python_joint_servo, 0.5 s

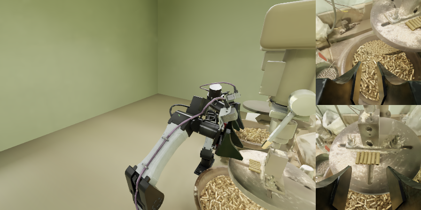R joints 80 87 120 -61 69 33, 197 -47 477, 97 17 -17, 15 -98 -11, 60. L joints -78 59 98 -57 -53 -14, 169 152 467, 90 -39 -19, -40 -92 -1, 27. Camera 215 -546 799, -55 75 -36, 80 59 0
right.servo_j([1.404, 1.519, 2.096, -1.062, 1.196, 0.571])
right.gripper.move(0.060)
left.servo_j([-1.354, 1.034, 1.718, -0.999, -0.923, -0.251])
left.gripper.move(0.027)

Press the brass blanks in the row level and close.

right.servo_j([1.406, 1.529, 2.096, -1.080, 1.200, 0.584])
left.gripper.move(0.026)
